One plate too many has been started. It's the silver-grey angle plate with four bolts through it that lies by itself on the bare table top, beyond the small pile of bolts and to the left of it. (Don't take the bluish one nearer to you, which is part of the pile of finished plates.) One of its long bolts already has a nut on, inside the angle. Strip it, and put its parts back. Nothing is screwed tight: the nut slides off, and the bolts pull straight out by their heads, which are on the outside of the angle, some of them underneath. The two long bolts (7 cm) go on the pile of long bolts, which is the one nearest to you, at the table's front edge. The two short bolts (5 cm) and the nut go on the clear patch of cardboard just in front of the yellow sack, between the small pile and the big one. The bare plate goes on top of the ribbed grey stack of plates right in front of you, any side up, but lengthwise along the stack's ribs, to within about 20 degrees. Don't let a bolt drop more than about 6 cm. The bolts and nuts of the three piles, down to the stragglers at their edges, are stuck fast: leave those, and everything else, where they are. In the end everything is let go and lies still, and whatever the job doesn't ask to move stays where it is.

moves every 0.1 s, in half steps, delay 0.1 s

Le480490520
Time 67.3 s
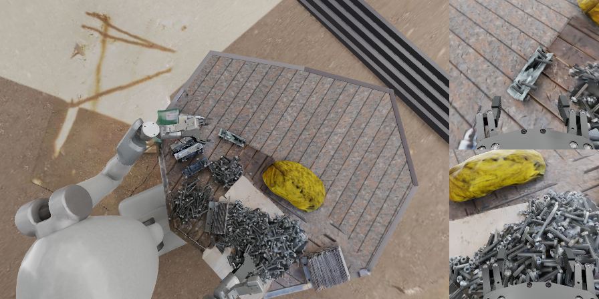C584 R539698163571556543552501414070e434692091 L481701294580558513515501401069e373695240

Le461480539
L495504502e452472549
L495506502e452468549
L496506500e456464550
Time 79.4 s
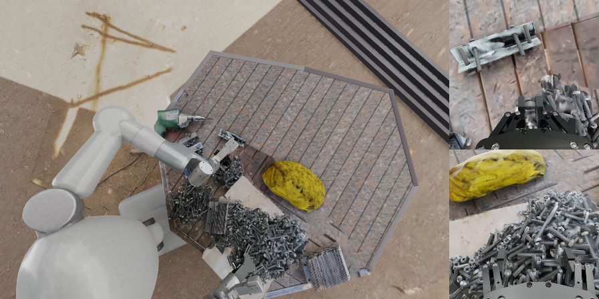C584 R539698163571556543552501414070e434692091 L503718269539585536571497430011e411647285

L531498439502538495490
L530498441502538495490
L529500440502538496490e516486498
L530498441502538495490e517486497
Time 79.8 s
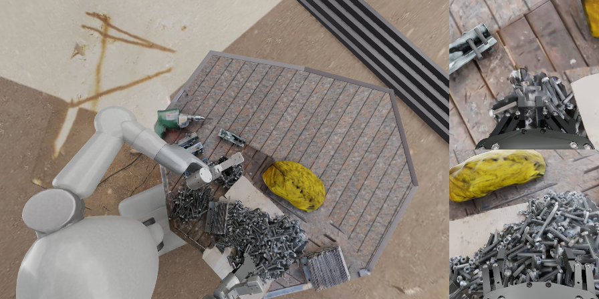C584 R539698163571556543552501414070e434692091 L510718256551583523546496411011e413646284

L533496445504538495490
L531500444504538495490
L531500444502538495490
L529500445502538496490
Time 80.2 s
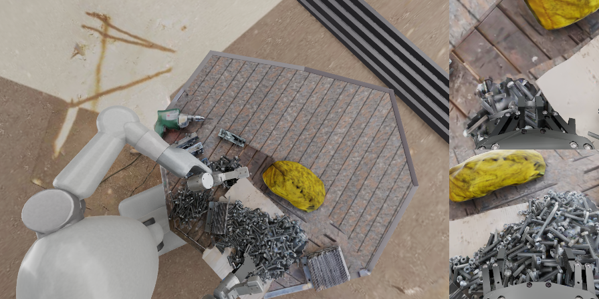C584 R539698163571556543552501414070e434692091 L516718244559580509519496402011e416644283

L531498446504538495490
L532502447504538495490
L531508444502538496490
L532520448502536496490
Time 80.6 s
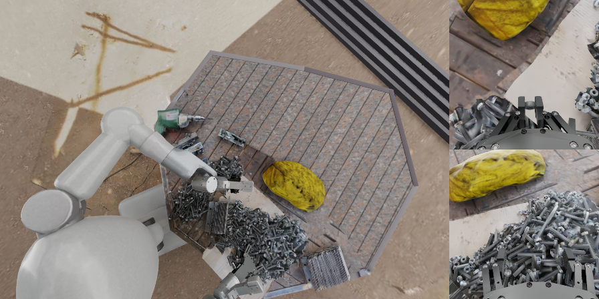C584 R539698163571556543552501414070e434692091 L523718232562578492490497401011e421643281

L532530448504536495490
L524546460503530497490
L519552471503522499490
L515552480502518501490e519526476
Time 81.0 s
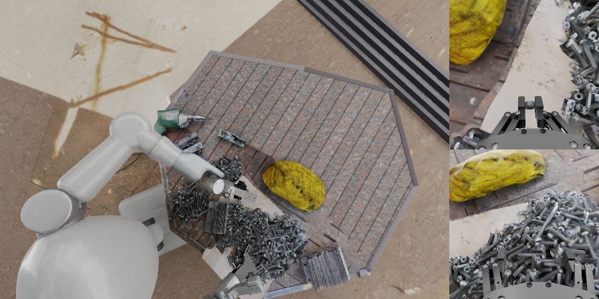C584 R539698163571556543552501414070e434692091 L528725222561576478467499406011e427644277

L510540483500514500490e513524480
L507534490500508500490
L505530493
L502526495500504500490
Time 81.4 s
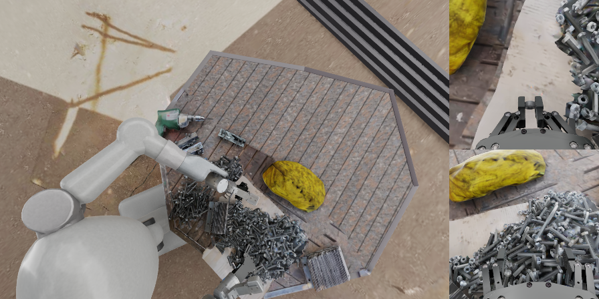C584 R539698163571556543552501414070e434692091 L530732219559576473459500409011e430647273

L501520494
L501516498502502501490
L502516496
L503516497500504500490
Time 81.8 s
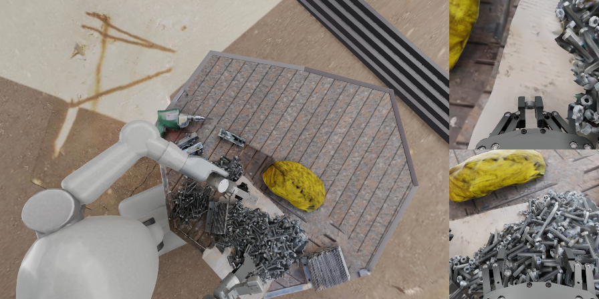C584 R539698163571556543552501414070e434692091 L531735219558576472457500410011e431649271

L502516496
L501514498
L499508497
L501504498
